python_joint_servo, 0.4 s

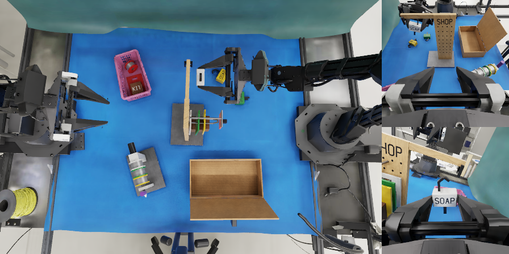R joints -31 7 52 -39 -67 2, 121 -48 183, -4 100 0, 95 4 31, 43. L joints 2 -57 62 -7 16 6, 0 196 250, -1 -90 -44, -100 0 0, 42. Camera -132 -15 771, 19 0 -98, 2 -100 1
right.servo_j([-0.542, 0.116, 0.915, -0.679, -1.166, 0.039])
right.gripper.move(0.043)
left.servo_j([0.039, -0.991, 1.083, -0.117, 0.275, 0.112])
left.gripper.move(0.042)

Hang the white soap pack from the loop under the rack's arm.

right.servo_j([-0.532, 0.138, 0.897, -0.641, -1.185, 0.003])
right.gripper.move(0.032)
